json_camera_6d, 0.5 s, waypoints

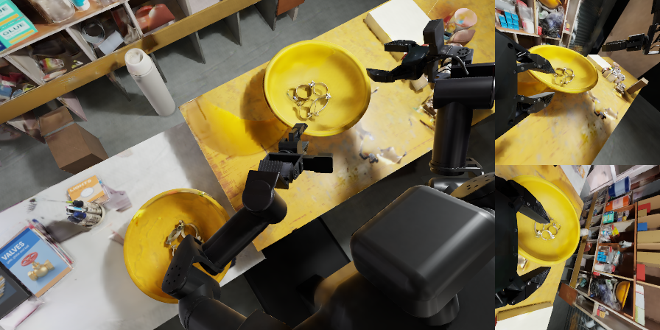R 395 -338 911, -65 -33 69, 60 -77 20, 103. L 182 -97 919, 42 -46 78, 15 89 44, 51. Camera 1153, 0 -26 -97
{"right": {"position": [0.395, -0.338, 0.911], "rotation": [-0.466, -0.542, -0.700, 0.605, -0.772, 0.195], "gripper": 0.103}, "left": {"position": [0.182, -0.097, 0.919], "rotation": [0.894, 0.069, -0.443, 0.149, 0.885, 0.440], "gripper": 0.051}}

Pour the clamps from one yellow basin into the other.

{"right": {"position": [0.395, -0.338, 0.911], "rotation": [-0.466, -0.542, -0.700, 0.605, -0.772, 0.195], "gripper": 0.103}, "left": {"position": [0.202, -0.102, 0.931], "rotation": [0.840, 0.339, -0.424, -0.139, 0.889, 0.436], "gripper": 0.050}}
